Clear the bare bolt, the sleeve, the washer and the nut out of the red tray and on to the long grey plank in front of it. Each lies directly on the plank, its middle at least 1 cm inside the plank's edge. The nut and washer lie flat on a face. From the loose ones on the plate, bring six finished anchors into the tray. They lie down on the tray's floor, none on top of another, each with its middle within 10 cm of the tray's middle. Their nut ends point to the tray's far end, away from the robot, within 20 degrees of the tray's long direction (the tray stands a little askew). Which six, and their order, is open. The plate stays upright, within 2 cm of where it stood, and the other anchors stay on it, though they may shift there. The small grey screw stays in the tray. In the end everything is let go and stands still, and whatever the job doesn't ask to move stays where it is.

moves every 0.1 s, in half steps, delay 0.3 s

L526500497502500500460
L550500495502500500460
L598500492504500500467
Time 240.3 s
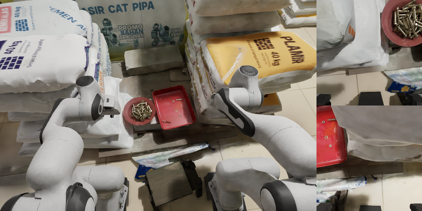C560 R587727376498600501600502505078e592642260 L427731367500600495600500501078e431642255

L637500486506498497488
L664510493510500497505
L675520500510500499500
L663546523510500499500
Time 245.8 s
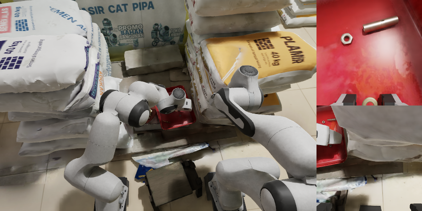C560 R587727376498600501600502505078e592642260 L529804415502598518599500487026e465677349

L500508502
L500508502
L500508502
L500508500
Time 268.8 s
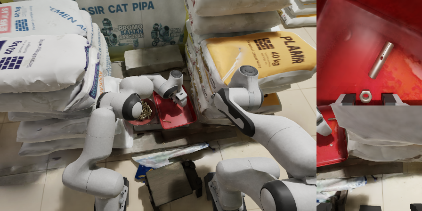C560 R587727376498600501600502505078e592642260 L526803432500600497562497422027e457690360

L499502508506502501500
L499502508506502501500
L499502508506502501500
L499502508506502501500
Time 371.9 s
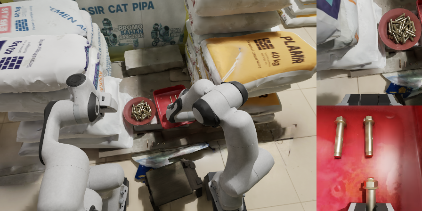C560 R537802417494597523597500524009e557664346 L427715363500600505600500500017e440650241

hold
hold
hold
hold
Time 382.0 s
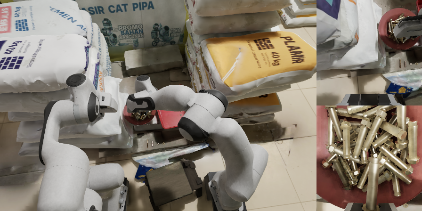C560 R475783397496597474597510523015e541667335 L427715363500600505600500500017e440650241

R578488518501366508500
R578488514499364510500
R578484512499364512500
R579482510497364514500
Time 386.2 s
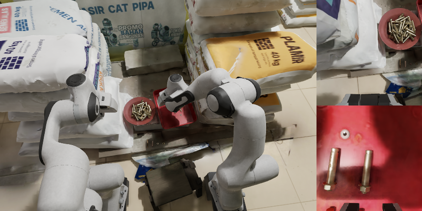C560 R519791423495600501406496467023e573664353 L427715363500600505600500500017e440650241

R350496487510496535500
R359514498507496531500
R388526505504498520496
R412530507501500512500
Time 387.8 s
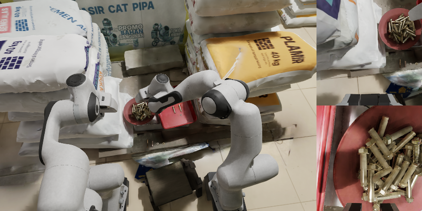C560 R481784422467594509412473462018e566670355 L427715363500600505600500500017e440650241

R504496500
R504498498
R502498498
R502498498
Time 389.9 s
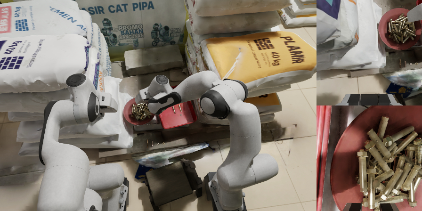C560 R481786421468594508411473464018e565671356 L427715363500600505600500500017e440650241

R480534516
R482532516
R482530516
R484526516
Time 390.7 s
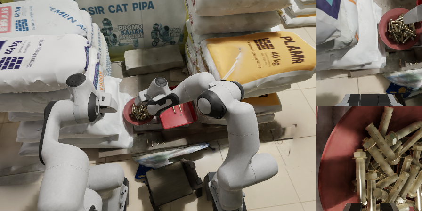C560 R479791421467594508411472464018e563675358 L427715363500600505600500500017e440650241

R491518509
R494514505
R498506502500500500495
R502498500500500500495
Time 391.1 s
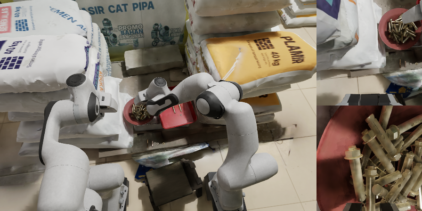C560 R478793422468594509411473464018e562676358 L427715363500600505600500500017e440650241

R504498500500502500493
R506500499500502498495
R506498499500500498495
R506500497500500498495
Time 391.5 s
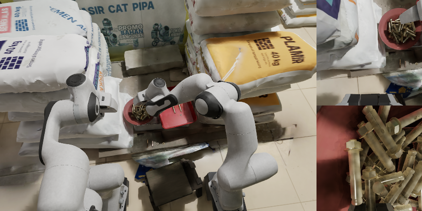C560 R476794423467594509411472464011e561678359 L427715363500600505600500500017e440650241

R506500497500500498495
R506500497500500498495
R508494497500500498506
R510488495
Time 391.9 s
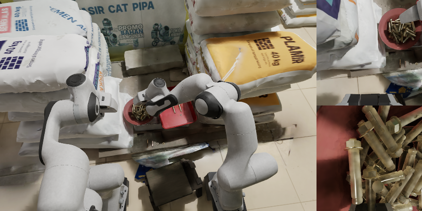C560 R476794423467594509411472464008e561678359 L427715363500600505600500500017e440650241

R514480495
R516472494
R516472494
R515472492
R515472492
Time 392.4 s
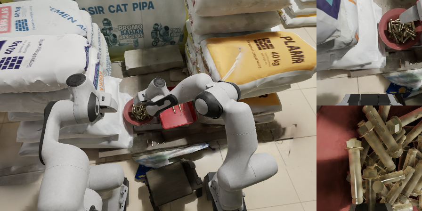C560 R477794423467594510411472464008e562677359 L427715363500600505600500500017e440650241

R515474492
R515474492
R515474492
R513476491
R507480491
R501488490
R495496492
R491502495
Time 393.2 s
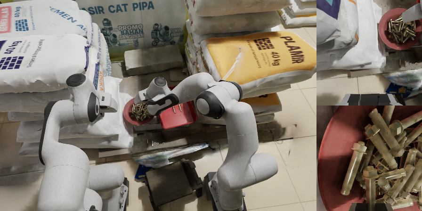C560 R479791423468594510411473464008e562676358 L427715363500600505600500500017e440650241

R494506499
R494506503
R496506504
R496506504
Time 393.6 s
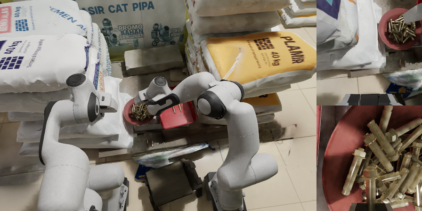C560 R479790422468594509411474464008e563674357 L427715363500600505600500500017e440650241

R496506504
R494506505
R494506503
R494506503
R494504505
R495502507
R495500507
R496500504
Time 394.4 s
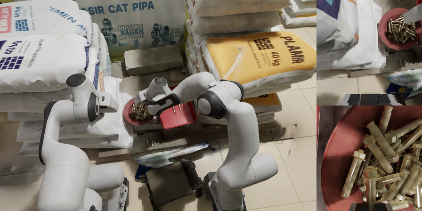C560 R479790421468594509411473464008e563674357 L427715363500600505600500500017e440650241

hold
hold
hold
hold
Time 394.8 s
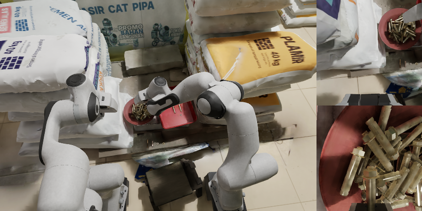C560 R478790422468594509411473464008e563674358 L427715363500600505600500500017e440650241

R502476500
R506454499
R520438502496534496500
R540430502493568491500
R554440500487600487500
R562452494484618484500
R563462489482628486500
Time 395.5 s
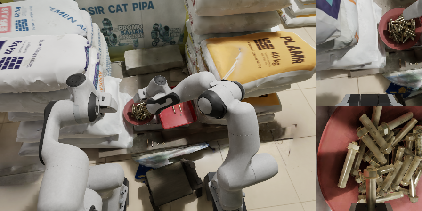C560 R479786424468594511407471476008e562672356 L427715363500600505600500500017e440650241

R561470490481632490500
R564474493481634494500
R566478497480634498500
R566478499482634504500
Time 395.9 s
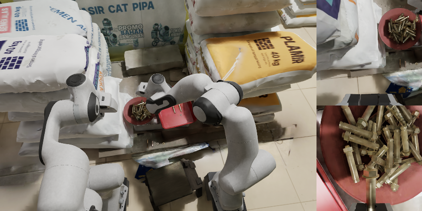C560 R485783426484597517410478538008e556667348 L427715363500600505600500500017e440650241

R562476502483634508500
R559474502485634510500
R556472500485634514500
R554474500488632515500
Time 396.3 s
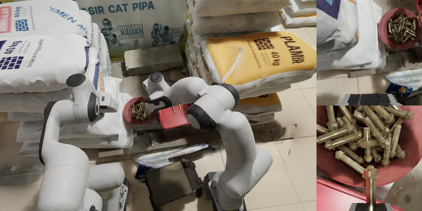C560 R493784427494599515456484588008e550665343 L427715363500600505600500500017e440650241

R554474500490632517500
R556482498494632519500
R556488496496634521500
R556500496502634520500
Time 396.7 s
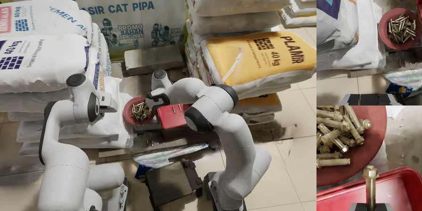C560 R499784429496599511514490598008e549665341 L427715363500600505600500500017e440650241

R556510498508632519500
R550542499510614515500
R542574502511598513500
R530582503509564507500
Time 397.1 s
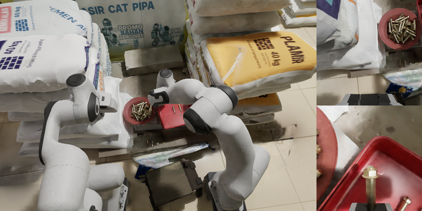C560 R507785430494599512579497561008e547666340 L427715363500600505600500500017e440650241

R521576506508536503500
R511550509508518501500
R501526512506510501500
R497508514506508503500
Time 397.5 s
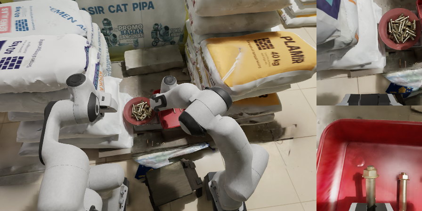C560 R512798429495599517596500527008e543670340 L427715363500600505600500500017e440650241

R497500514504508504500
R501500510504506504506
R503502508504506504500
R505502508504506504496
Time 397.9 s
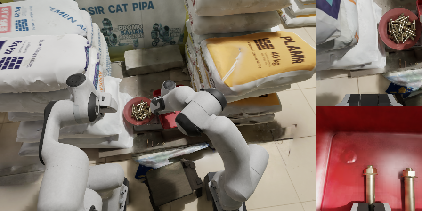C560 R512802429496598518597499526000e541674342 L427715363500600505600500500017e440650241

R505502510504506502500
R507502509502506502500
R507502509502506502500
R507502509504506502500
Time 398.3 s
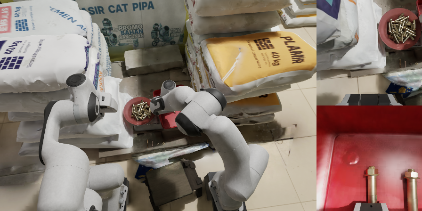C560 R512802429495598518597500525000e541674342 L427715363500600505600500500017e440650241

R505502508502504500506
R505502506
R504502504
R504502504
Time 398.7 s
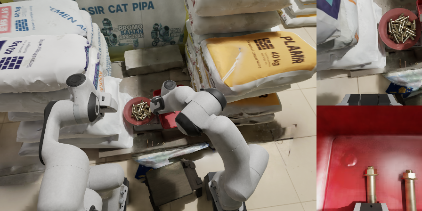C560 R512802430495598519597500523000e541674342 L427715363500600505600500500017e440650241

R502502504
R502502502
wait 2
R502474502
R502448502
R490408499498476498500
R477372490496450498500
R457372476490412497500
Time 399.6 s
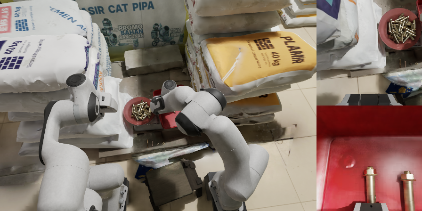C560 R513801431495598520598500522000e541673342 L427715363500600505600500500017e440650241

R451386469487386495500
R448416465485370491500
R451444469487364491500
R449464473491362489500
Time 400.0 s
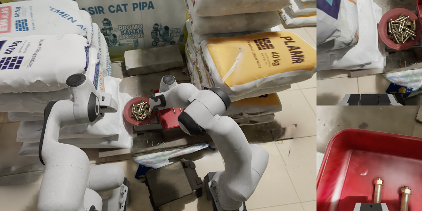C560 R507789431492598516586499552000e545669341 L427715363500600505600500500017e440650241

R447474475493362487500
R445478477496360484524
R442482482498360484524
R442486486501360486517
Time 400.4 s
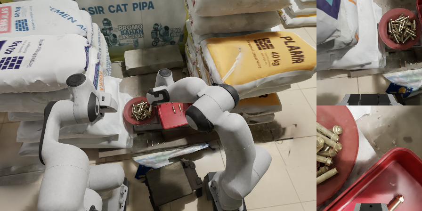C560 R499785428489599504534500594000e550666343 L427715363500600505600500500017e440650241

R442488488503360486500
R443490490505360485500
R441490490507360485500
R434490489509368487500
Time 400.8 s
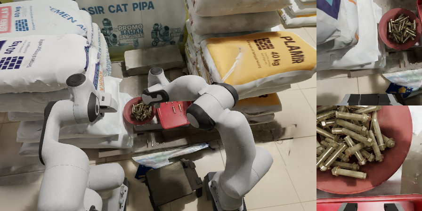C560 R491784425494600499474499597025e551668345 L427715363500600505600500500017e440650241

R433492489509378489500
R436494488507410491500
R445496490505438493500
R465492496503462494500
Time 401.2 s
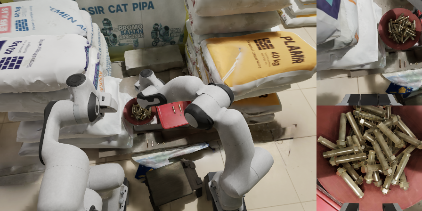C560 R479785423499600502415498553023e549672347 L427715363500600505600500500017e440650241

R484488500501476494500
R496484502501484494500
R500480500501486494500
R502478498501488494500
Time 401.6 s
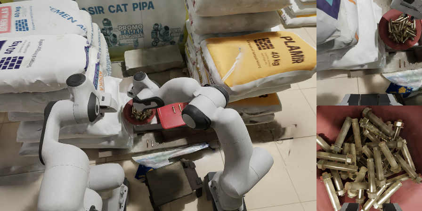C560 R473787421499600503406497534023e547675348 L427715363500600505600500500017e440650241

R504478498501488492500
R502480496501492494500
R502482496502494496500
R501486494
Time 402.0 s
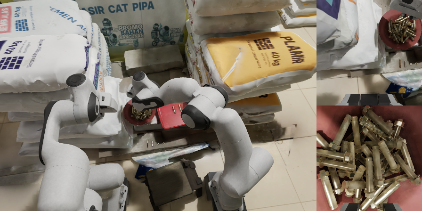C560 R472787422499600504405498531023e546676349 L427715363500600505600500500017e440650241

R503490494
R505492493
R505496493
R505500493
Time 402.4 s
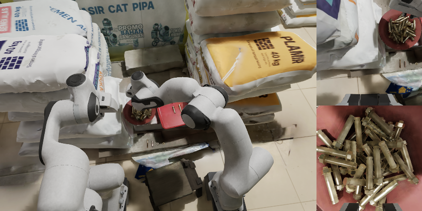C560 R472785422501600504404500528023e546676349 L427715363500600505600500500017e440650241

R505502493
R504502496
hold
hold
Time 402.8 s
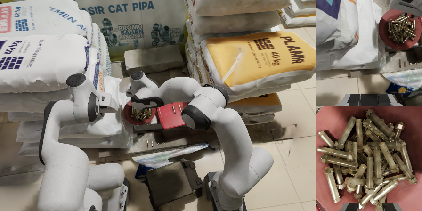C560 R472784422502600504404500528023e547675348 L427715363500600505600500500017e440650241

hold
hold
hold
hold
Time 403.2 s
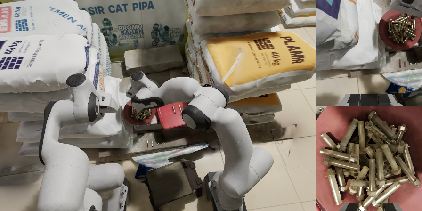C560 R473784421502600504404501528023e547675348 L427715363500600505600500500017e440650241

hold
R498520504
R496540504
R496552504
R495560507
R493556509
R491548509
R489538511
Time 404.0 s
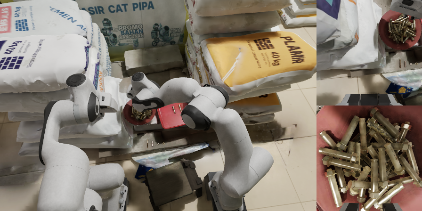C560 R473787421502600504404501528023e546675348 L427715363500600505600500500017e440650241

R487532511
R487528513
R487528513
R487526513
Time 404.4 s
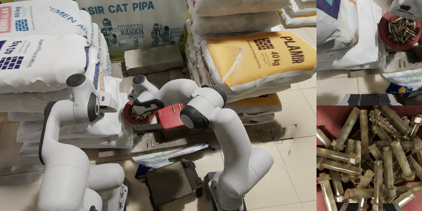C560 R474792420502600504404501528023e545678349 L427715363500600505600500500017e440650241

R485524514
R487522513
R487522513
R487522513
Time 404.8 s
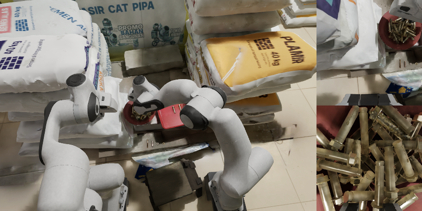C560 R474793420502600504404501527023e545678349 L427715363500600505600500500017e440650241

R487522513
R487520513
R491518511
R495512507500502500494
R496502504500502500494
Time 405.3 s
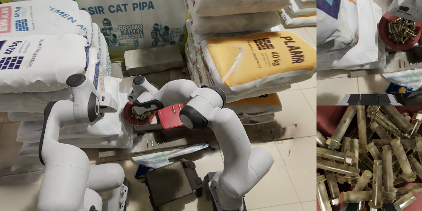C560 R473794421502600504404500527023e545680350 L427715363500600505600500500017e440650241

R500502500500502500489
R502502498498502500492
R502502498498502500495
R502502498498502500495
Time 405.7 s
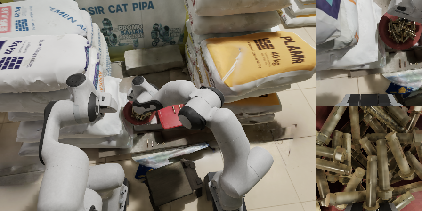C560 R472796422501600505404500528015e544682351 L427715363500600505600500500017e440650241

R502496498498500500504
R502490498
R502480498
R502472498
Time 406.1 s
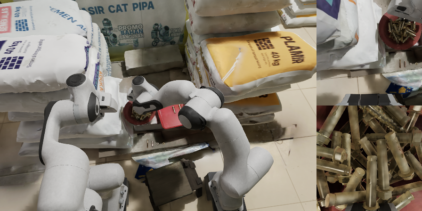C560 R472796422501600505404500528015e544682351 L427715363500600505600500500017e440650241

R502472498
R502472498
R502472496
R502472496
R504474496
R503478494
R503484492
R503492492
R505500491
